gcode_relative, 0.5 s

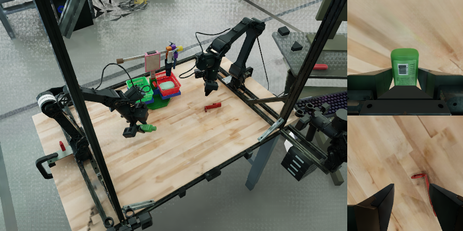R -51 -196 135, -12 29 -95, 81 -53 -26, 38. L -39 160 67, -27 -42 -86, 70 -71 13, 38. Camera -791 462 1036, 57 -36 -74, -53 -85 0

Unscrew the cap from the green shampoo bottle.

T1 G91 G1 X5.1 Y70.4 Z21.8 A0.9 B0.8 C-8.3 S44.6
T2 G91 G1 X-0.4 Y-30.4 Z5.1 A-9.3 B5.8 C7.7 S0.0
